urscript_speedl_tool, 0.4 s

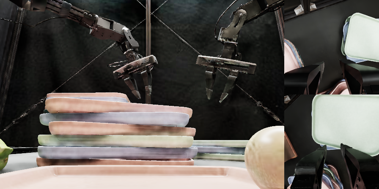R 203 -129 510, -20 89 40, 82 38 -43, 24. L 1 -156 587, 34 94 10, 88 -27 -39, 24. Camera 36, 0 -26 97, 100 -1 0

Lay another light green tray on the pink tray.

speedl(in_tool([0.017, 0.173, 0.037, -0.05, 0.08, 0.23]), a=5) # right
rq_move(136) # right
speedl(in_tool([0.031, 0.083, 0.212, -0.05, -0.01, 0.22]), a=5) # left
rq_move(136) # left
